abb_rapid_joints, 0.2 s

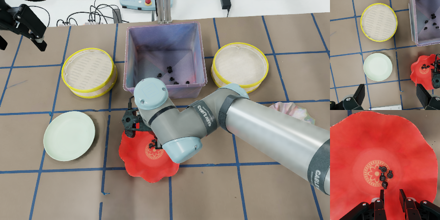R joints 121 -69 108 -129 -90 -61, 411 27 68, 0 1 -100, 100 3 0, 31. L joints -83 -93 -74 -103 90 14, 517 304 428, 0 0 -100, -12 -99 0, 89. Camera 187 -18 791, 41 3 -91, -3 -100 -5
T_ROB_R: MoveAbsJ [121.0,-68.9,107.9,-129.3,-90.4,-61.1], vmax, fine, tool0;
T_ROB_R: g_MoveTo 31.5;
T_ROB_L: MoveAbsJ [-82.6,-92.9,-74.1,-103.1,90.3,14.2], vmax, fine, tool0;
T_ROB_L: g_MoveTo 89.3;

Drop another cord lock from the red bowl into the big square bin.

T_ROB_R: MoveAbsJ [121.8,-68.6,110.6,-132.2,-90.7,-63.9], vmax, fine, tool0;
T_ROB_R: g_MoveTo 30.7;
T_ROB_L: g_MoveTo 89.4;
